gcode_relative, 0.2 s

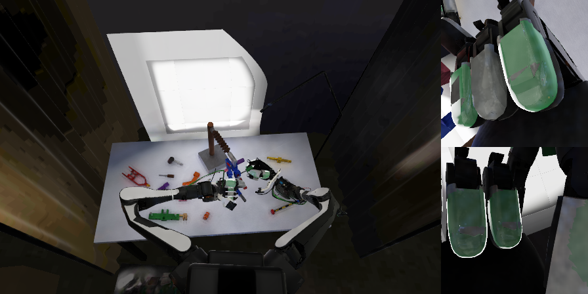R 419 -81 222, 2 45 89, -84 -47 26, 17, tips 45 98 72, 49 55 76, 24 79 11, 36 79 -5, 51 78 -21. L 336 -44 216, 51 -86 0, 16 10 -98, 13, tips 21 -95 66, 22 -53 68, 16 -78 7, 32 -76 -5, 50 -74 -17. Camera -192 45 1306, 56 2 -83, 3 -100 0

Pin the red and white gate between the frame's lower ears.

T1 G91 G1 X-1.9 Y3.0 Z-0.2 A0.0 B0.0 C0.0 S0.0
T2 G91 G1 X0.0 Y0.0 Z0.0 A0.0 B0.0 C0.0 S0.0
